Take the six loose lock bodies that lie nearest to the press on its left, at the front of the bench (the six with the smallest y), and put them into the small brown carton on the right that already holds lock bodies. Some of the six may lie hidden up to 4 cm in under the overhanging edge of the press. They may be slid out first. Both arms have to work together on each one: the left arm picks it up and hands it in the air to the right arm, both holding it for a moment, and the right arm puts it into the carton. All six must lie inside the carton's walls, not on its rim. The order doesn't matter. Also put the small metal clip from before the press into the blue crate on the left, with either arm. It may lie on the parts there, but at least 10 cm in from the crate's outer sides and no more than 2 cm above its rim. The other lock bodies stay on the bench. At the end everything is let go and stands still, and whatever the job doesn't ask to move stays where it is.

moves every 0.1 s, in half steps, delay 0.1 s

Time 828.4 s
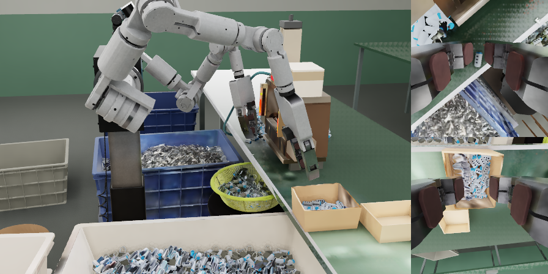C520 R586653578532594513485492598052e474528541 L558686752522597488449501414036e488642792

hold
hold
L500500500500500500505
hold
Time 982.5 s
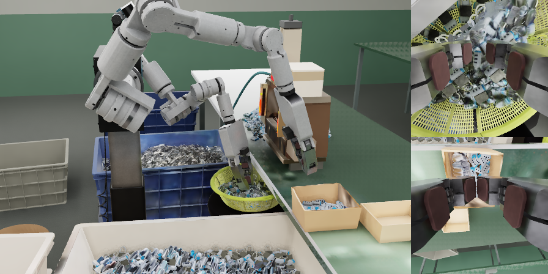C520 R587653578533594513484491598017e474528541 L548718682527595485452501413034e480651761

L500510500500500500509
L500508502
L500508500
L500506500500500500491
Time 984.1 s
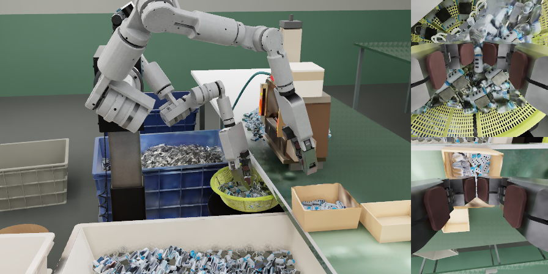C520 R587653578533594513484491598017e474528541 L548721682528595485452500412017e479652762

L500502500
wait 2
L500494500
L500488500
L500480500
L498474502
L498470502
L496470499
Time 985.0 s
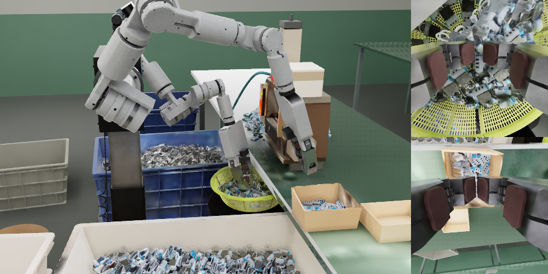C520 R587653578533594513484491598017e474528541 L547719684527595487452501412017e480651762

L498478500
L500490500
Le507492505
Le505494507
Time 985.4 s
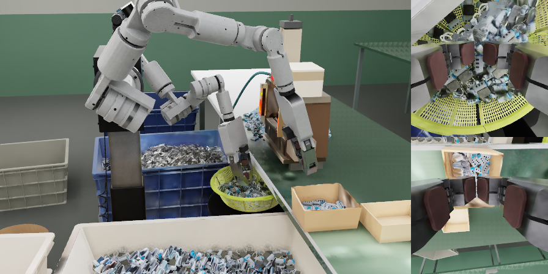C520 R587653578533594513484491598017e474528541 L547715684527595486452501412017e481650761

hold
hold
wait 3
L495490503
L491480509497500504500
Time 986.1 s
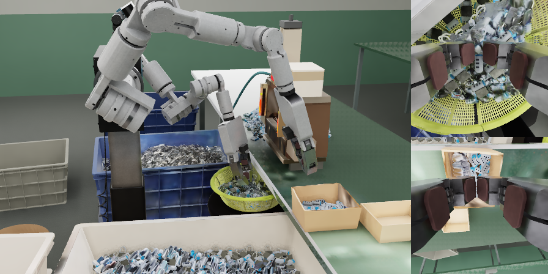C520 R587653578533594513484491598017e474528541 L547714683527595486451501413017e481649762

L490476511495500505500
L492476511
L490476511497502504500e515486522
L493482507e517484525
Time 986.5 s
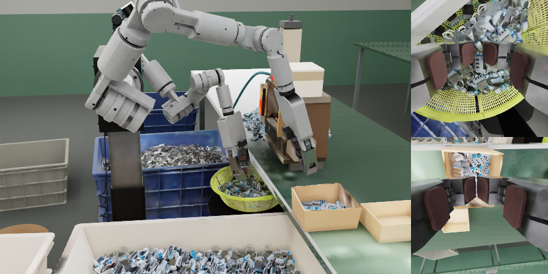C520 R587653578533594513484491598017e474528541 L544710685524596484451497413017e482648763

L498482514498500502500
L492478511495500503500
L492476513
L492476511498502502500e515484524
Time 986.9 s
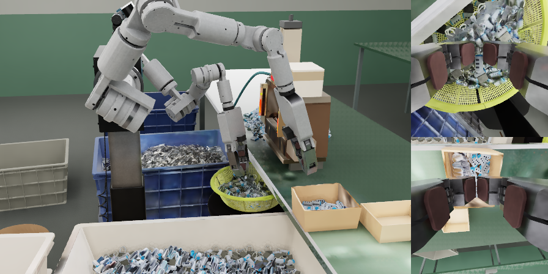C520 R587653578533594513484491598017e474528541 L543706687522596481451494413017e485646767

L492476511497502504500e518480529
L496484512
L497482510498500502500
L492480511496502501500
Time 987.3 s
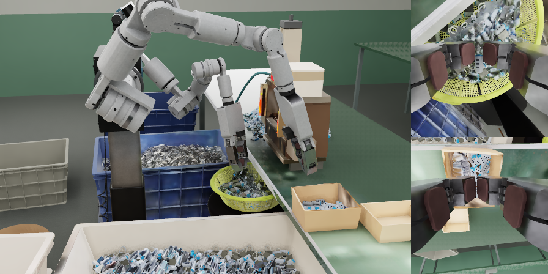C520 R587653578533594513484491598017e474528541 L541701689520596480450492414017e487643771

L492476511e512486526
L492476511498502502500e514480526
L496474516
L497484508
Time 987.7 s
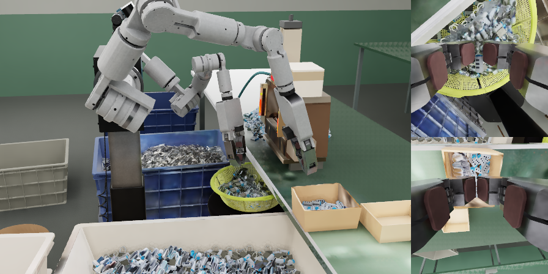C520 R587653578533594513484491598017e474528541 L539697692518596477449489415017e489641775

L501486510498500502500
L502480516e511484524
L505478519498498500500e512478528
L507478519498496500500
